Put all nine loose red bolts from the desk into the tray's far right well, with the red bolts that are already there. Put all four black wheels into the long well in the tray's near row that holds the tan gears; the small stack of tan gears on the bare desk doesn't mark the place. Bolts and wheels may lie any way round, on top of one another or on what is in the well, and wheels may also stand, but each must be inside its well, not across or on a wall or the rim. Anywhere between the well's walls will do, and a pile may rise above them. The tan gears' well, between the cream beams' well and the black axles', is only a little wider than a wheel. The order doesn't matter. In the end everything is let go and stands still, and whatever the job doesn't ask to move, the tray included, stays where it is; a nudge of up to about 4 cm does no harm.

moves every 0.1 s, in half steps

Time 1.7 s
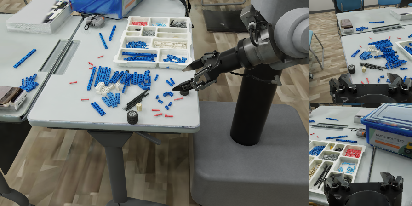C539 R524612568423562485482501598088e673555560 L511610408425559529535499594089e659564393

L494510504498498492460
L490520506496494482460
L480520516494494478460
L476524520494494474460e391374284
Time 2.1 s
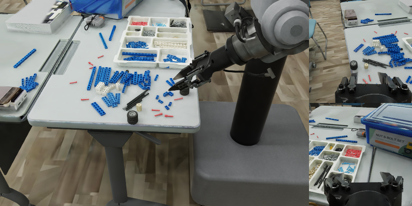C539 R524612568423562485482501598088e673555560 L508613408431569523528497596041e649560379

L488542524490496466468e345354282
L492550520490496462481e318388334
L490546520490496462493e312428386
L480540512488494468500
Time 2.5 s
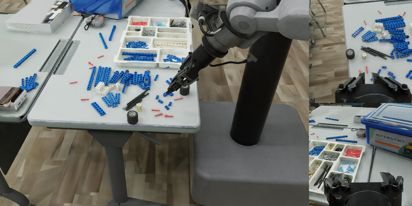C539 R524612568423562485482501598088e673555560 L506623412450586515521495598016e615537348

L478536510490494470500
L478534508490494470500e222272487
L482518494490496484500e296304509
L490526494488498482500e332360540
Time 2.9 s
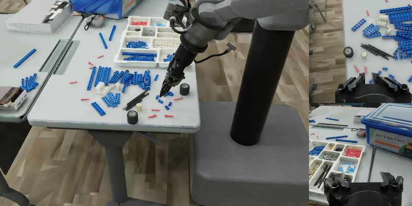C539 R524612568423562485482501598088e673555560 L502627414462592510516496599015e578512343

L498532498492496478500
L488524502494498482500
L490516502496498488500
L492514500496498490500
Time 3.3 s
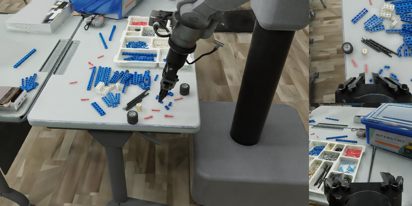C539 R524612568423562485482501598088e673555560 L502632414476597505513498599015e557500351

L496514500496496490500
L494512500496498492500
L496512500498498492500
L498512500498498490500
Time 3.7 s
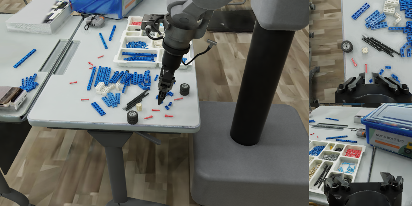C539 R524612568423562485482501598088e673555560 L501635415483598503511499599015e551498355

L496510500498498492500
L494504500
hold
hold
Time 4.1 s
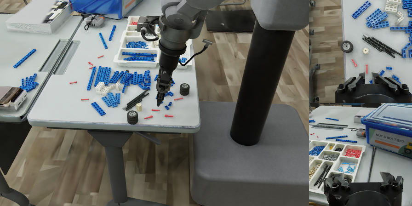C539 R524612568423562485482501598088e673555560 L501636414485599502510500600015e548498357

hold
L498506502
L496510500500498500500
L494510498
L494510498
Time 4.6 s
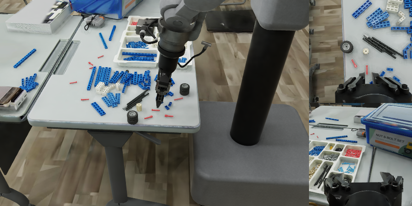C539 R524612568423562485482501598088e673555560 L500637414485599502509500600015e547498357

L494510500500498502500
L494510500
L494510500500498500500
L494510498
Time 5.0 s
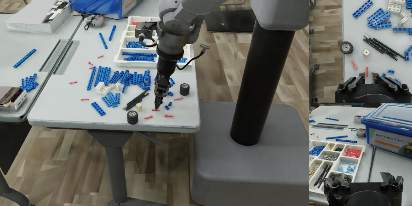C539 R524612568423562485482501598088e673555560 L499639414485599502508499600015e545499358

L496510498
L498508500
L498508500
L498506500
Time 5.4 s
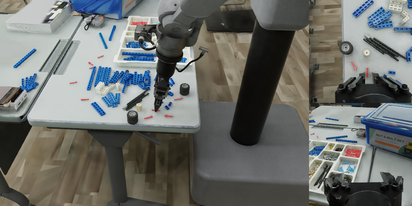C539 R524612568423562485482501598088e673555560 L499641414485599502508499600015e544500359

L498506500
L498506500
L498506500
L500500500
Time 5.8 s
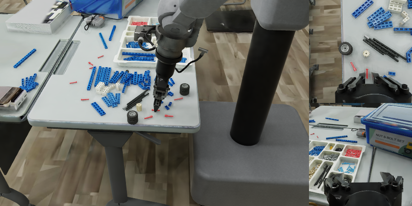C539 R524612568423562485482501598088e673555560 L498641415484599502508499600015e543500359

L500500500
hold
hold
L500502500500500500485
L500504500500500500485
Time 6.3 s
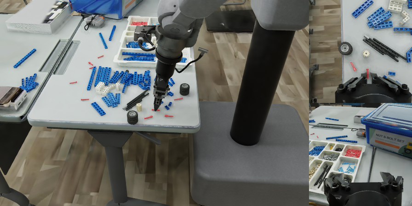C539 R524612568423562485482501598088e673555560 L498642415485599502508499600005e543500359

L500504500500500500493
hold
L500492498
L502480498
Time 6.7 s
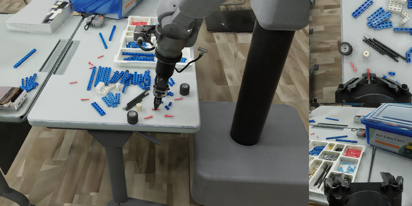C539 R524612568423562485482501598088e673555560 L498641415485599502508500600003e543500359

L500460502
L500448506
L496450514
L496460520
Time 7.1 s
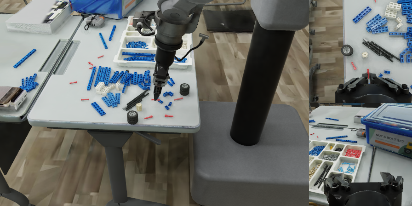C539 R524612568423562485482501598088e673555560 L498632416485599501507500600003e547497358

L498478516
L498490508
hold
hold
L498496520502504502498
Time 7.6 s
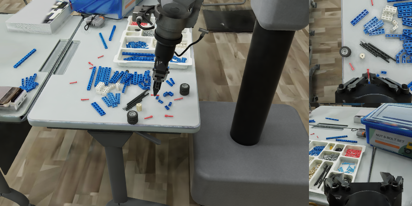C539 R524612568423562485482501598088e673555560 L498630418484599502508499600003e547495358

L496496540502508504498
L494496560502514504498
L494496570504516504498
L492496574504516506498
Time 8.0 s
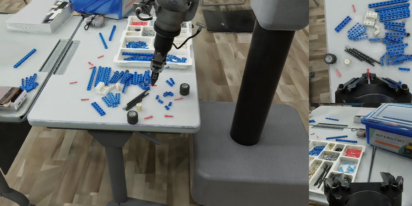C539 R524612568423562485482501598088e673555560 L496629429481598505517498599003e540494363

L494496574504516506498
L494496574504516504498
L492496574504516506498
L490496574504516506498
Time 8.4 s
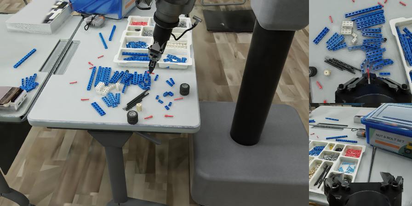C539 R524612568423562485482501598088e673555560 L494628444478597510528496596003e532494371

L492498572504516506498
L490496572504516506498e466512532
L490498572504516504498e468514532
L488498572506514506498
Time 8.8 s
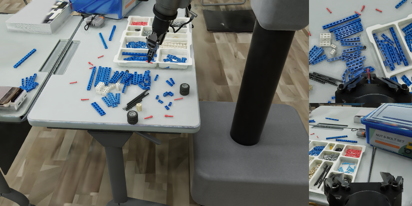C539 R524612568423562485482501598088e673555560 L493627457477596515537495593003e525496377

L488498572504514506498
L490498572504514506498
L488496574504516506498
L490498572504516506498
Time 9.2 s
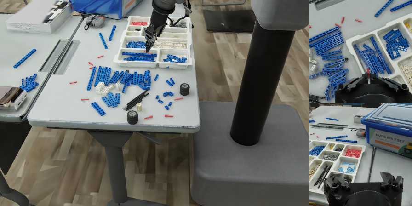C539 R524612568423562485482501598088e673555560 L491627474474594521548494587003e518497388

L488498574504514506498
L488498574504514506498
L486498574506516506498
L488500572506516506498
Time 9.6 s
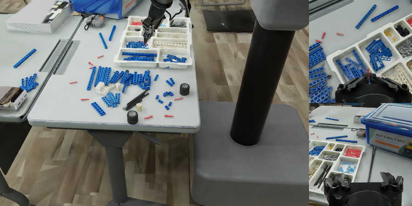C539 R524612568423562485482501598088e673555560 L489626489473592527558493581003e513499397

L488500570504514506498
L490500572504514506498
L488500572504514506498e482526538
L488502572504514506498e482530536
